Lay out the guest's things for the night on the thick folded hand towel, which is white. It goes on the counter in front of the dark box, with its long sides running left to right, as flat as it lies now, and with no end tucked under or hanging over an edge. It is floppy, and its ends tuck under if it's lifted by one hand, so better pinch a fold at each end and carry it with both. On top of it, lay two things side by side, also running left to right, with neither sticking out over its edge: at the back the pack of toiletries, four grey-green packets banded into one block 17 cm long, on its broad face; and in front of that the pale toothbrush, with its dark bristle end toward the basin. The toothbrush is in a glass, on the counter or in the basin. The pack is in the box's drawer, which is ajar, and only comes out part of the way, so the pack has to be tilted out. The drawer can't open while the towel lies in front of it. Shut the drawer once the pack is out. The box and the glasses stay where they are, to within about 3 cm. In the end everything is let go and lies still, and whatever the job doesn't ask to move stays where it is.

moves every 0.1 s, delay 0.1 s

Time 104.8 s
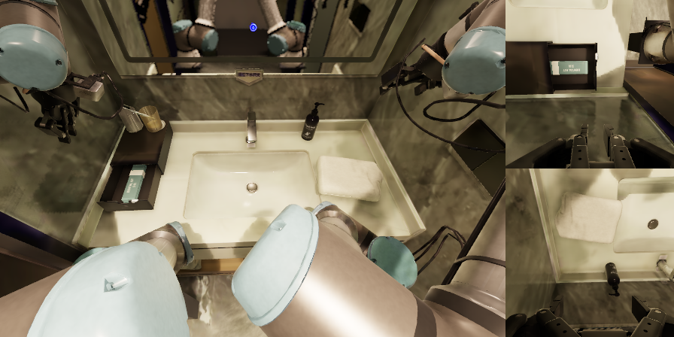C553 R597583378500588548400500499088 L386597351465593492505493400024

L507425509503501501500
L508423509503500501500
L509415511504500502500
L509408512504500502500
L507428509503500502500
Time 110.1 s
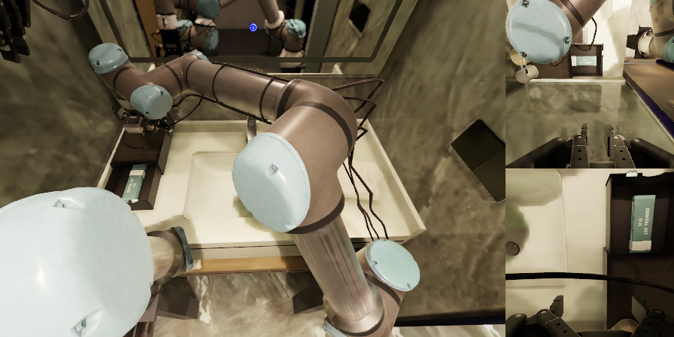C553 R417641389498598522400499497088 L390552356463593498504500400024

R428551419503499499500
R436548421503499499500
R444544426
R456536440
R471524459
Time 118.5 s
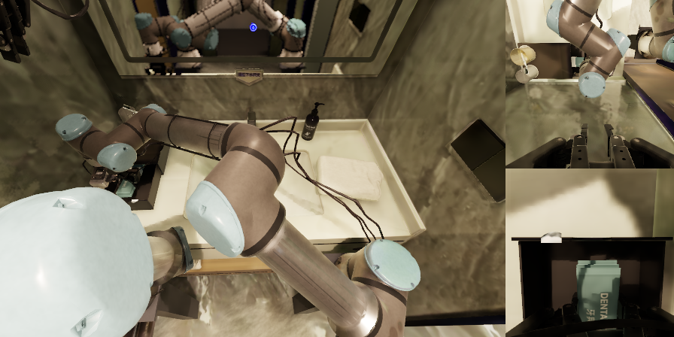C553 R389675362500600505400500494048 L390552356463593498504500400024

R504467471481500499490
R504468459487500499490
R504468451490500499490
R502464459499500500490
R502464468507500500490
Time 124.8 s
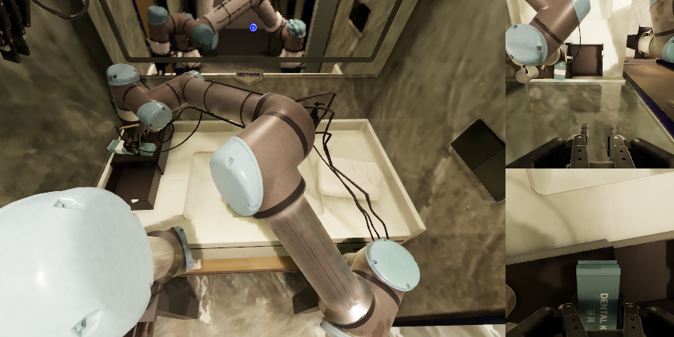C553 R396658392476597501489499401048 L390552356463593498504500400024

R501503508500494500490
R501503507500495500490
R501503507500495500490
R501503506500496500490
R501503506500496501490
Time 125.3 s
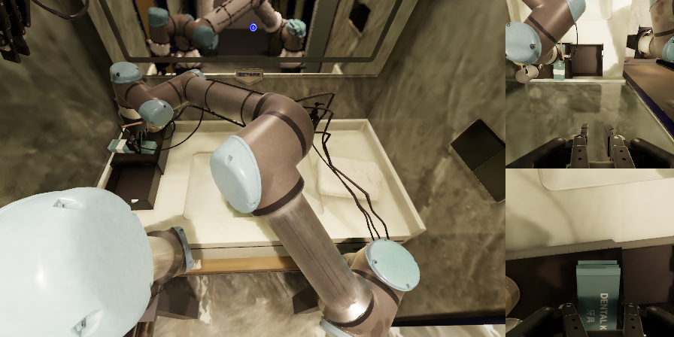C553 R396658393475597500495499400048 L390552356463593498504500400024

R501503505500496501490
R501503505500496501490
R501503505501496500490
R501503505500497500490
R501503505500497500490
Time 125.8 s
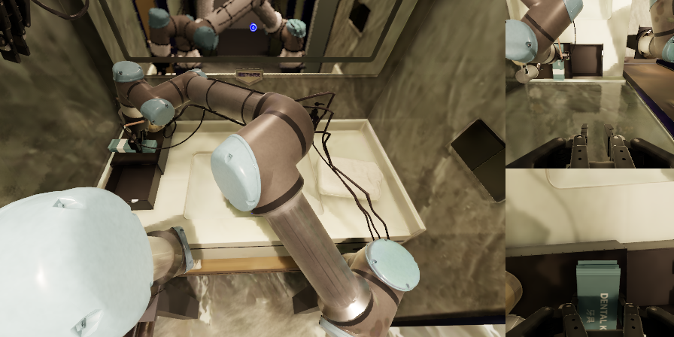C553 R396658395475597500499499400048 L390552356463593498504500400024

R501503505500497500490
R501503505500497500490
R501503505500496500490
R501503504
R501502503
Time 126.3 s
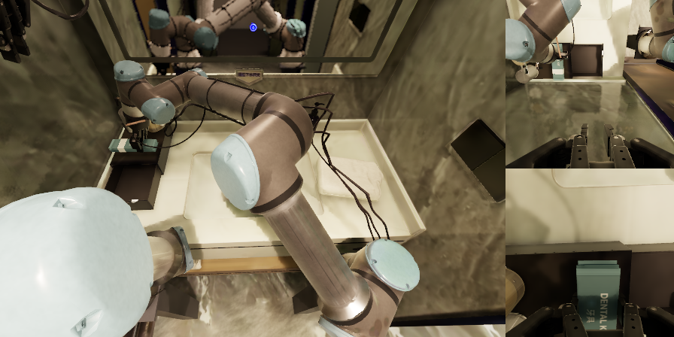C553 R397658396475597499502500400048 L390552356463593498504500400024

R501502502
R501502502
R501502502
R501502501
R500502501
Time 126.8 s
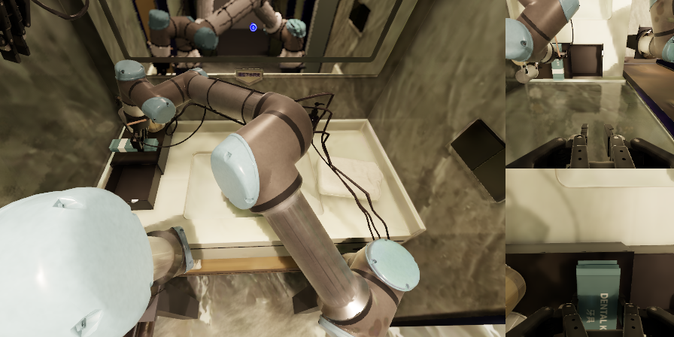C553 R397659396475597499504500400048 L390552356463593498504500400024

hold
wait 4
R500502500
R500505500
R500507500
R500508500
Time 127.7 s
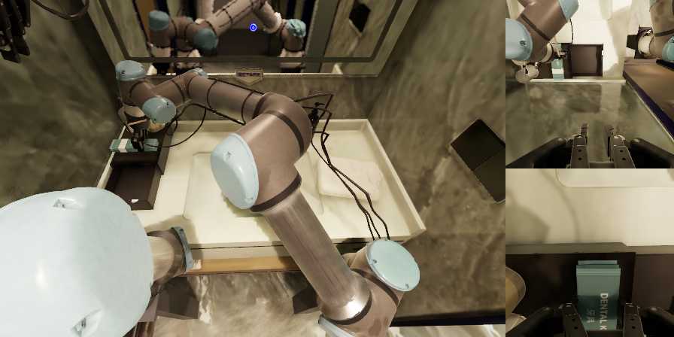C553 R397659397475597499504500400048 L390552356463593498504500400024

R501509499
R501508499
R501508499
R500508499
R500507500
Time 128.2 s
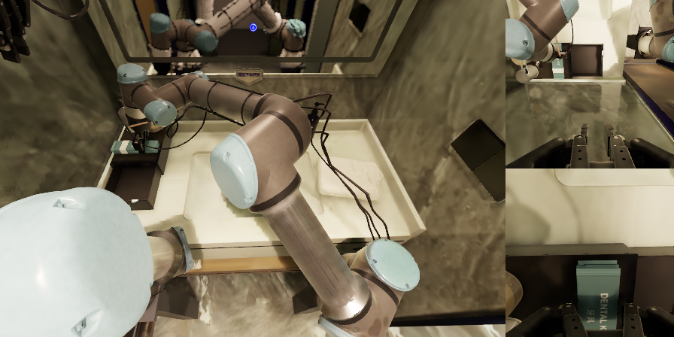C553 R397661397475597499504500400048 L390552356463593498504500400024

R500506500
R500506500
R500506500
R500505500
R500505499
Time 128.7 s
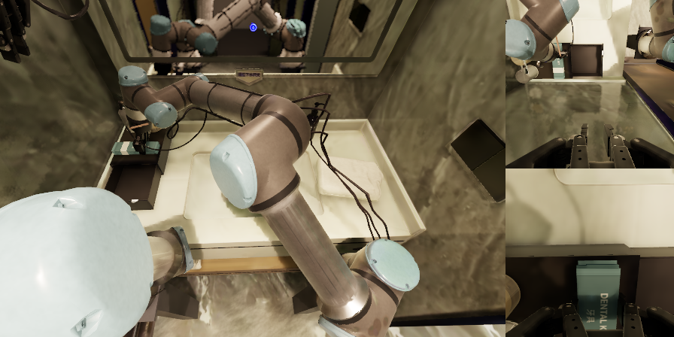C553 R397663397475597499504500400048 L390552356463593498504500400024

R500505499
R500505499
R500505499
R500505499
R501505500
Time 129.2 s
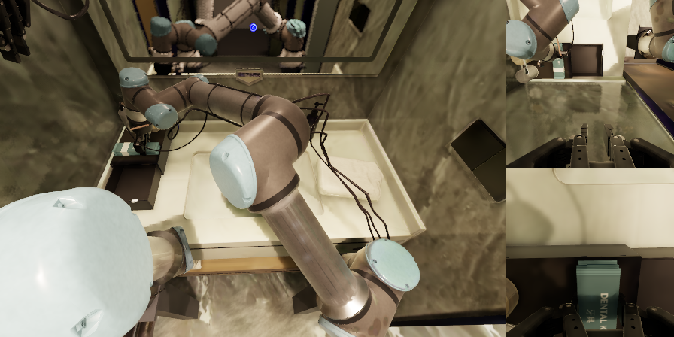C553 R397664397475597499504500400048 L390552356463593498504500400024

R501505500
R500504500
R500503500
R500502500
hold
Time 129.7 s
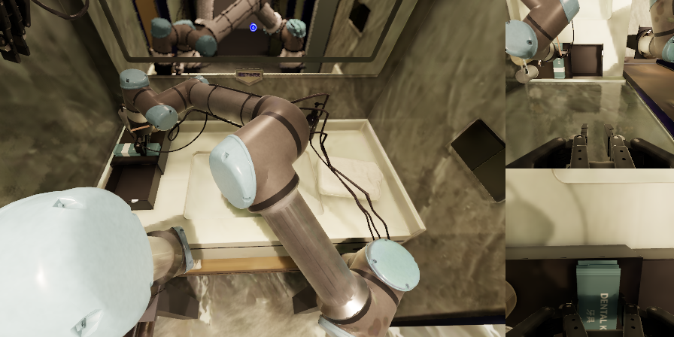C553 R397665397475597499504500400048 L390552356463593498504500400024

hold
hold
R500500499500500500516
R500500499500500500516
R501499499500500500516
R500498500500500500516
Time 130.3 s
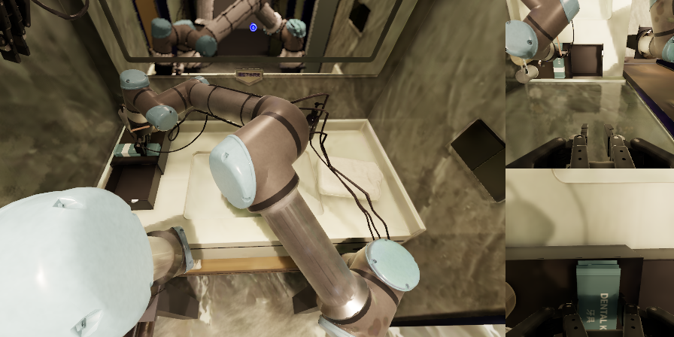C553 R397666397475597499504499400048 L390552356463593498504500400024

R500495500500500500516
R500492500
R500476500
R500459500
R510444494501500501478
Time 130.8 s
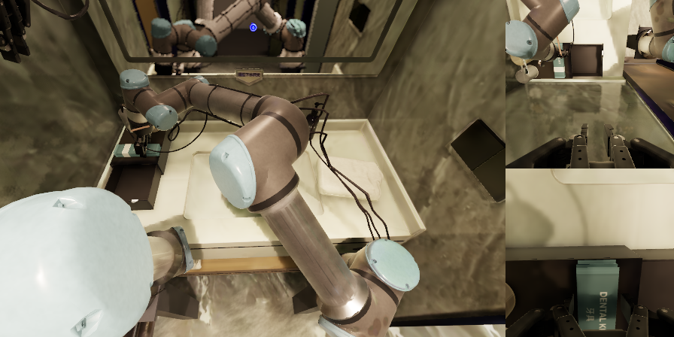C553 R397665396475597498504499400064 L390552356463593498504500400024

R520434488501500501478
R530430482501500501478
R537429478
R541429476500500500487
R542428475
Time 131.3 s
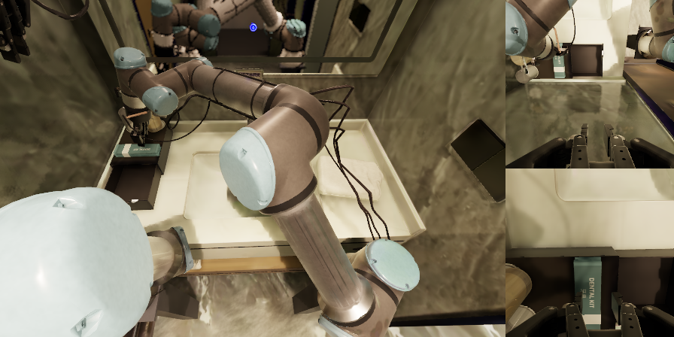C553 R403647393474597499504500400042 L390552356463593498504500400024

R533445480
R523461486
R513477492
R507487496
R503492498
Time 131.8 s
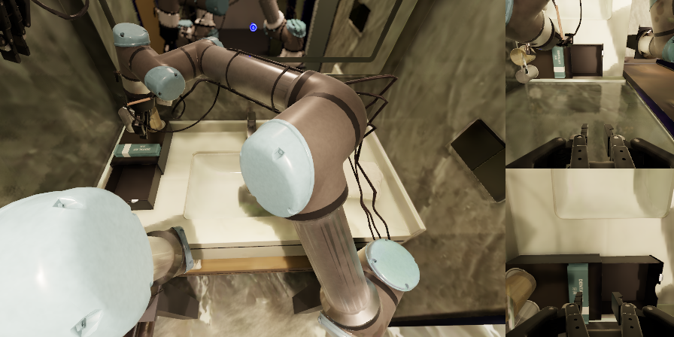C553 R412632387475597499504500400042 L390552356463593498504500400024

R502495499
R501496500
R500498500
hold
hold
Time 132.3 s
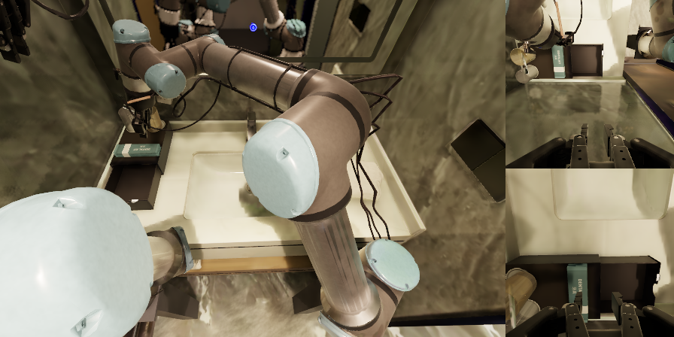C553 R412631387475597499504500400042 L390552356463593498504500400024

hold
R503499503
R515496512501500500500
R533492524502499499500
R557487537503498498500
R583482550504497497500
R608478558505495496500
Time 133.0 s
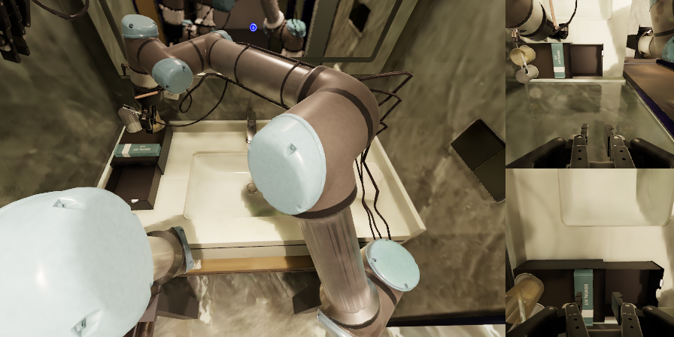C553 R421628393475597500505501400042 L390552356463593498504500400024

R591482547504496496500
R608481548505495496500
R627480547505495495500
R605484536504496495500
R627482534504495494500
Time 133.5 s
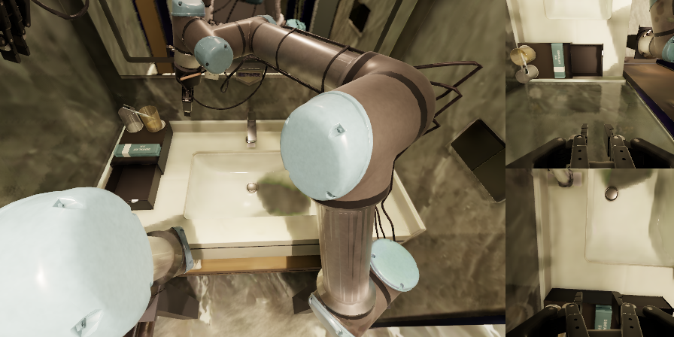C553 R450622407479598504509506401042 L390552356463593498504500400024

R645483527504494493500
R619487519503495495500
R638487512503494494500
R601492505502495495500
R622493497502494494500
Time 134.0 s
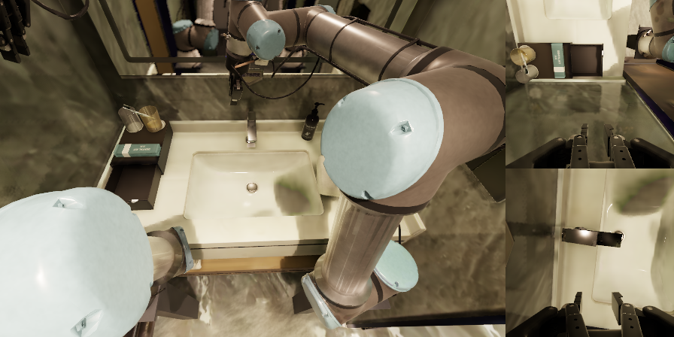C553 R492616416484599507516509402042 L390552356463593498504500400024

R639495486501493493500
R615497486501494494500
R628499474500493493500
R632503461500492493500
R605504466499494494500
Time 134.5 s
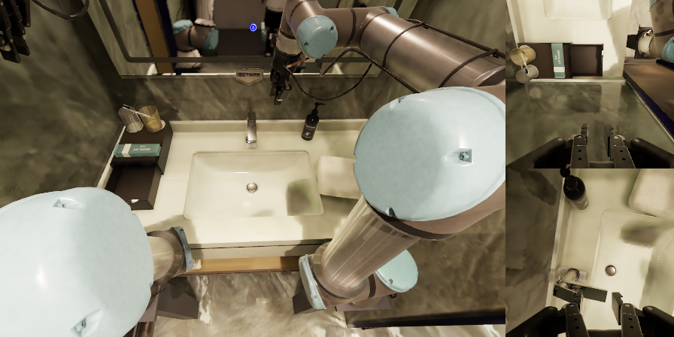C553 R526615412490599507522509403042 L390552356463593498504500400024

R610507454499493494500
R608512445498492494500
R610516434497491494500
R584514445497493496500
R578518440497493496500
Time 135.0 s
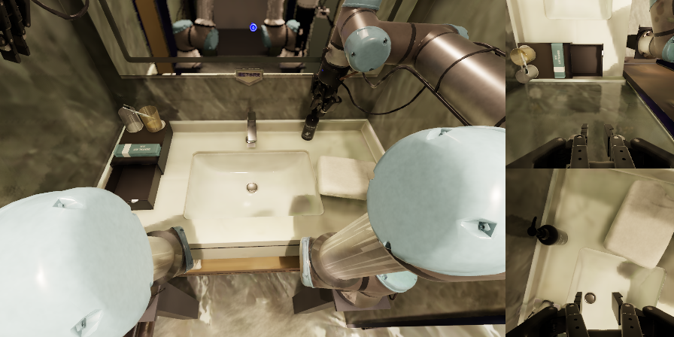C553 R560617398495600506531507405042 L390552356463593498504500400024

R569520439497494497500
R565523436497493497500
R558524437496494497500
R548523442496494498500
R536520452497495498500
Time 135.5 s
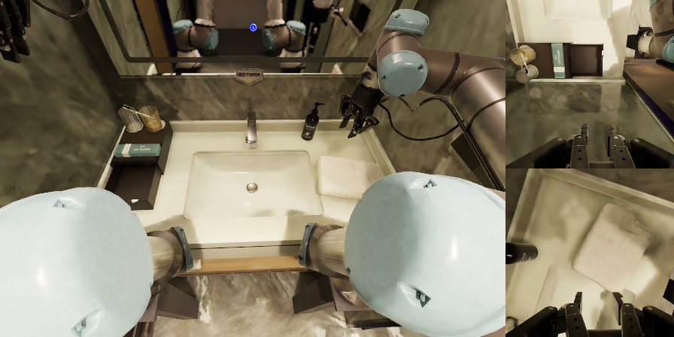C553 R581622380499600502537503407042 L390552356463593498504500400024

R525516464497496499500
R515511477
R508507486
R504504493
R502503496
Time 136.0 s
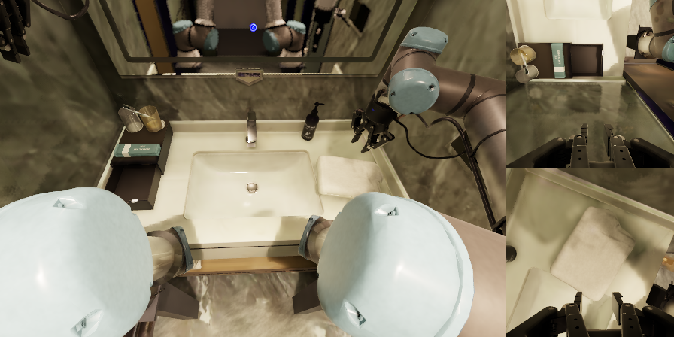C553 R588626369500600500541500409042 L390552356463593498504500400024

R501502498
R501502498
hold
hold
hold
hold
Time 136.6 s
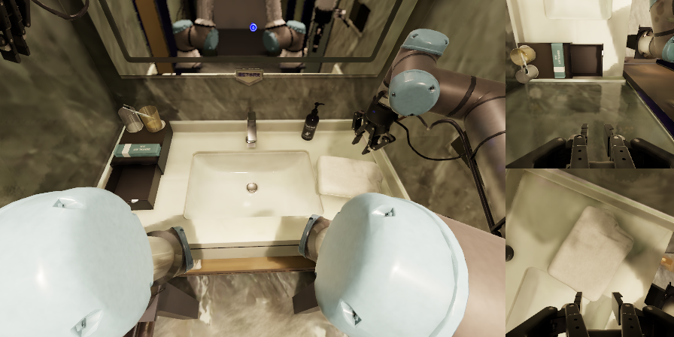C553 R589627369500600499541500409042 L390552356463593498504500400024

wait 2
L499503501
L496510502
L491522503
L486537503499500499500
L481553503499500498500
L477570502498500497500
L473585499498500496500
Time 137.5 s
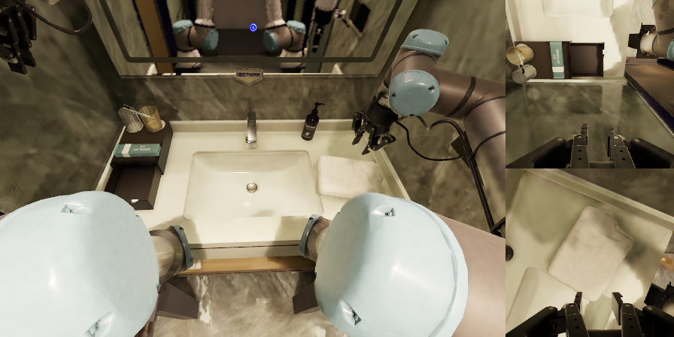C553 R589627368500600499541500409042 L387560357464593498504499400024

L472599495498500496500
L471611489498499496500
L473621483498499496500
L477629476498499495500
L484600479499500496500
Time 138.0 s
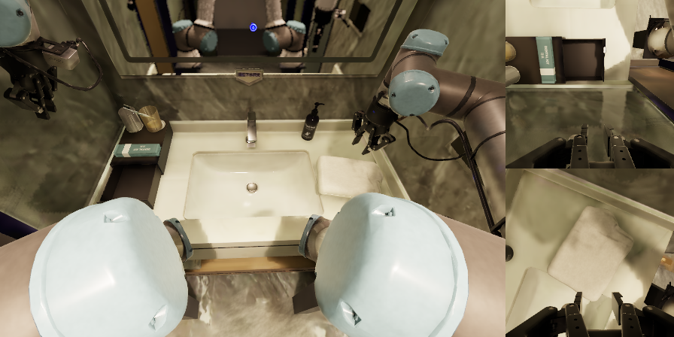C553 R589627368500600499541500409042 L379589356467594495504497400024

L488603474499500496500
L492606469499500496500
L496615464499500496500
L501620459499500496500
L507618457500500496500
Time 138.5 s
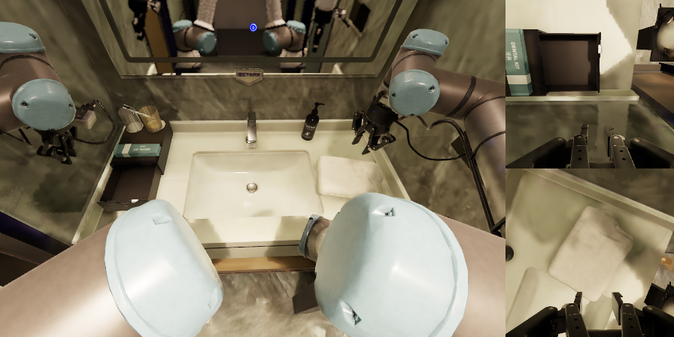C553 R589627369500600499541500409042 L375623347472596494504495400024

L512611456500499497500
L515599459500499497500
L517585463
L516568470
L513549478
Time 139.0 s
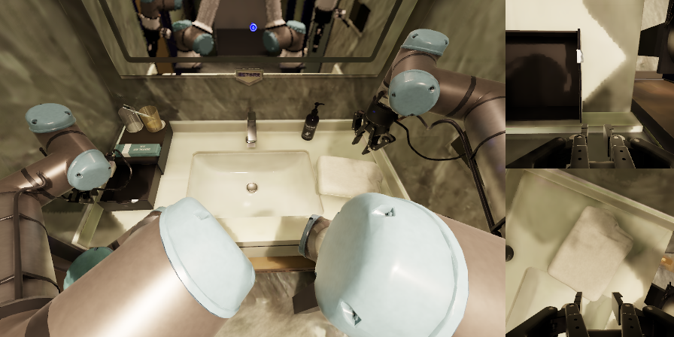C553 R589627369500600499541500409042 L378654335475597494505495400024

L509532486
L505518492
L503510496
L501505498
L500502499
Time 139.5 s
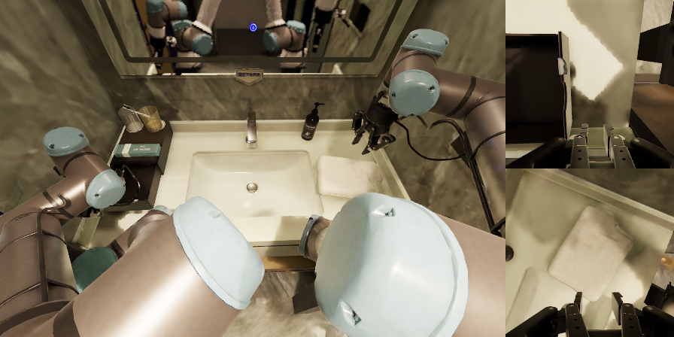C553 R589627369500600499541500409042 L381664331475597494505495400024

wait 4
L500506502
L500511504
L500517506
L500520507
L500522507
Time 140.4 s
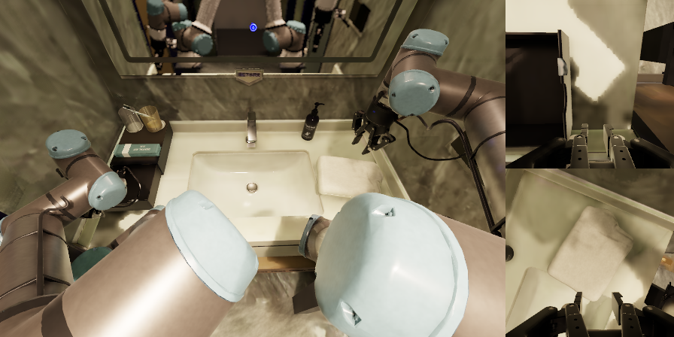C553 R589627369500600499541500409042 L380667331475597494505495400024

L500517512
L500512516501500500500
L500507520501500501500
L499504523502500502500
L498501525502500502500
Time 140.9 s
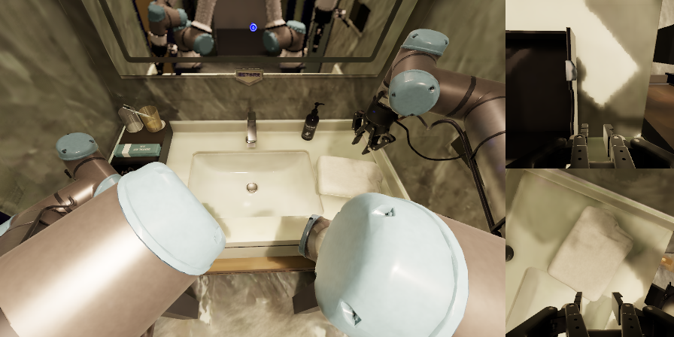C553 R589627369500600499541500409042 L381672335475597494505495400024

L498500526502500503500
L498500526502500503500
L499499520
L499499520502500502500
L499499521
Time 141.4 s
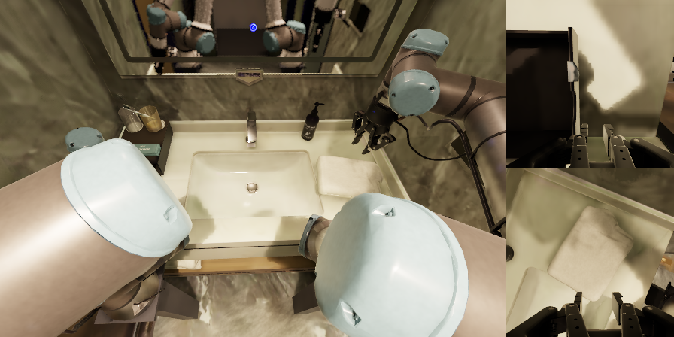C553 R589627369500600499541500409042 L380672342473596496505497400024

L498499523502500502500
L498499524502500502500
L498499525503500503500
L498500526503500503500
L498500526503500503500
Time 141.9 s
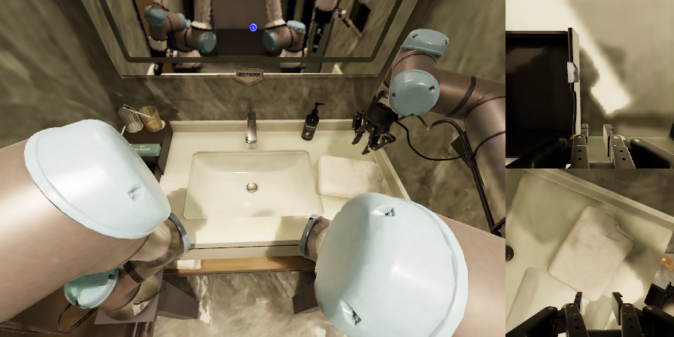C553 R589627369500600499541500409042 L380672349471596498505500400024

L498500521
L498499521
L498499521502500502500
L498499523
L499499524502500503500
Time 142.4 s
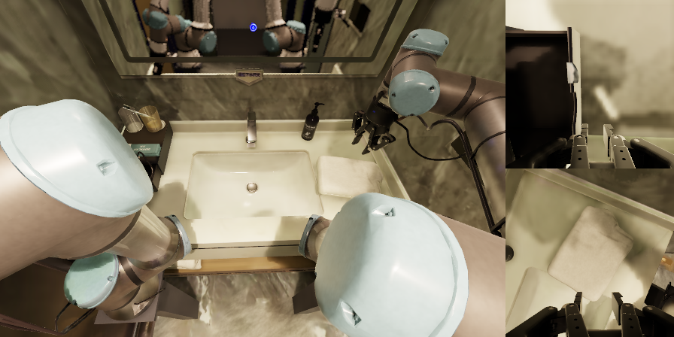C553 R589627369500600499541500409042 L380672355469595500505502400024

L499499526502500503500
L499499526502500503500
L499500525502500503500
L499500521
L499500519
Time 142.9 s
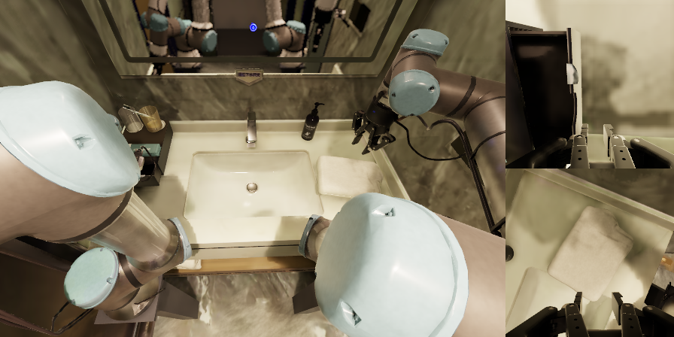C553 R589627369500600499541500409042 L379672362467594502505504400024

L499500517502500502500
L499499517
L499499516
L499499515
L499499514501500501500
